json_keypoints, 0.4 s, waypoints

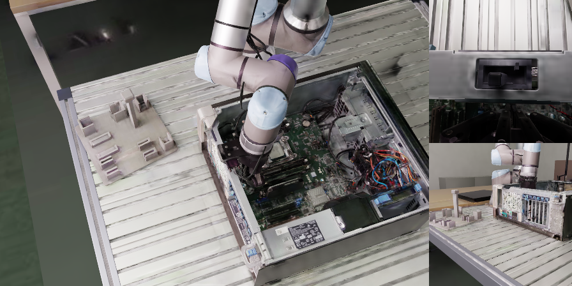R 389 -162 48, 0 -10 -99, -100 0 0, 0. Camera 899 -419 1184, -48 16 -86, 33 95 0
{"arm": {"points": [389.7, -150.5, 167.3, 399.5, -162.5, 47.9, 379.3, -162.5, 47.9]}}

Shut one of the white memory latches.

{"arm": {"points": [389.2, -147.1, 173.5, 399.3, -159.3, 54.1, 379.3, -159.3, 54.1]}}
